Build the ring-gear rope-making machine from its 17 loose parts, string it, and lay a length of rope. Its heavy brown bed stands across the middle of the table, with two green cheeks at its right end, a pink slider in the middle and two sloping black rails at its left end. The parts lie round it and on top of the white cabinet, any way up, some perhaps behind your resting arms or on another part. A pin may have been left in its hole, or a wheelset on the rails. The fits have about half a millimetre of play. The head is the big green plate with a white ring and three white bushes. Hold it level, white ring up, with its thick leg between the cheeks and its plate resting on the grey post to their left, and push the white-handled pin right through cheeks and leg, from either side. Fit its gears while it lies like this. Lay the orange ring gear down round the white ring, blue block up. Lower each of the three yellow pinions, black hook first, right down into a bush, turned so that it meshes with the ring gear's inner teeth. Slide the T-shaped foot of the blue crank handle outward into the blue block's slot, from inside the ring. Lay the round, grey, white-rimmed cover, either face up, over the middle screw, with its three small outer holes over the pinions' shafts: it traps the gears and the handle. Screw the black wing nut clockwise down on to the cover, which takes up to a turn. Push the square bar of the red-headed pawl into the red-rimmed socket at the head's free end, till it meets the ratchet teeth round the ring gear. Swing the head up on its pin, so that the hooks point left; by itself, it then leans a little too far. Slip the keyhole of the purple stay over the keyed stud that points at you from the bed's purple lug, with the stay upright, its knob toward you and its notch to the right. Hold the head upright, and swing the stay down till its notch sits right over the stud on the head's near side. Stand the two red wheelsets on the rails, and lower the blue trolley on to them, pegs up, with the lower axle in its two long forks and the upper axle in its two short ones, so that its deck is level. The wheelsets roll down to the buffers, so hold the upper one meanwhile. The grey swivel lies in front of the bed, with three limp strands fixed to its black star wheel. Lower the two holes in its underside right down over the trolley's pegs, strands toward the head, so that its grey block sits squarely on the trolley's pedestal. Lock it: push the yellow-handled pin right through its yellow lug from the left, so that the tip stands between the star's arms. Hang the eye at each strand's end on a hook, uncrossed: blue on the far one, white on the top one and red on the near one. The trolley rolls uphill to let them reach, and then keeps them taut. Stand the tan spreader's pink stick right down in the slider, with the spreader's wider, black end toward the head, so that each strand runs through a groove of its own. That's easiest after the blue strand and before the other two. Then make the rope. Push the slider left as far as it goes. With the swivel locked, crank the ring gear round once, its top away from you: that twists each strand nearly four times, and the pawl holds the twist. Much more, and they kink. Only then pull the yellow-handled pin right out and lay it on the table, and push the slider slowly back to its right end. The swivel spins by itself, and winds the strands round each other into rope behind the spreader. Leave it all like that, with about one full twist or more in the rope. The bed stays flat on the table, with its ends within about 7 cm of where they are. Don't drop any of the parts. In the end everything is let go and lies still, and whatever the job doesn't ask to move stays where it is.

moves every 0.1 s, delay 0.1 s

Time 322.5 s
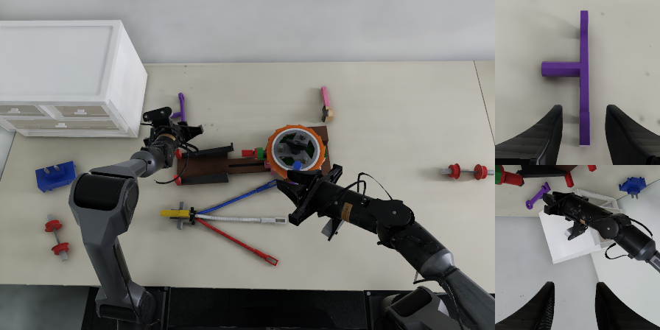C569 R510684313421539548440469427028 L440743376503568573597480515030

L501505511
L500502511
L500501511502501500500
L500502512
L499502511
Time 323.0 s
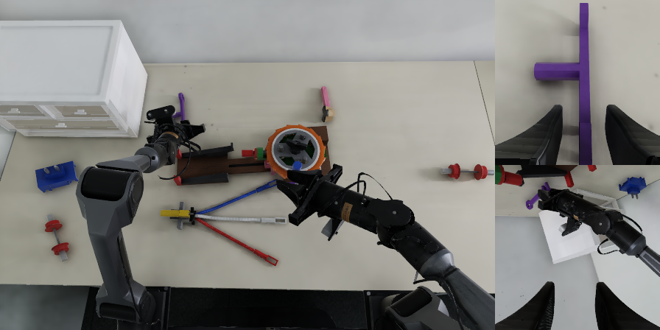C569 R510684313421539548440469427028 L440747379503569572597481514030

L499501509
L498500509
L498501510
L498500509
L498498506
